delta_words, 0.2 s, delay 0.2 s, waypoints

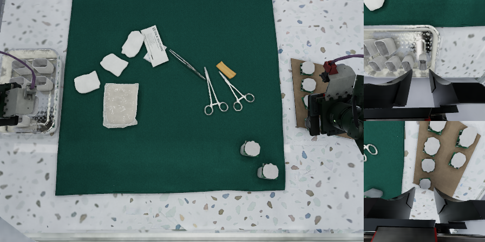R 339 794 199, -10 87 47, 98 1 19, 54. L -449 766 211, 26 96 2, 2 2 -100, 45. Camera 843, -2 97 24, 100 2 0

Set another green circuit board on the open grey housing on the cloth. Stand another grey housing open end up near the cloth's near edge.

R right 0 tipaway 0 L right 1 down 4 near 6 tipnear 1 tipright 1 close 1
